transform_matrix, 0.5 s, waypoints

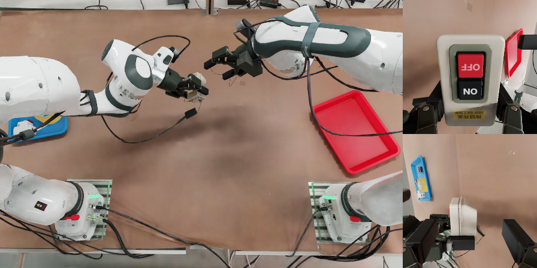R 439 -12 272, 1 70 -71, -1 -71 -70, 83. L 378 46 213, -1 -69 -72, -1 -72 69, 57. Camera -51 21 1033, 31 2 -95, 0 -100 -2
right matrix: 1.000 -0.010 0.014 0.439 -0.016 -0.709 0.705 -0.012 0.003 -0.705 -0.709 0.272; gripper: 0.083
left matrix: 1.000 -0.007 -0.009 0.378 -0.011 -0.722 -0.692 0.046 -0.001 0.692 -0.722 0.213; gripper: 0.057

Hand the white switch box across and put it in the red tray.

right matrix: 1.000 -0.010 0.015 0.439 -0.017 -0.707 0.707 -0.010 0.004 -0.707 -0.707 0.270
left matrix: 1.000 -0.013 -0.012 0.385 -0.018 -0.706 -0.708 0.034 0.001 0.708 -0.706 0.220; gripper: 0.017
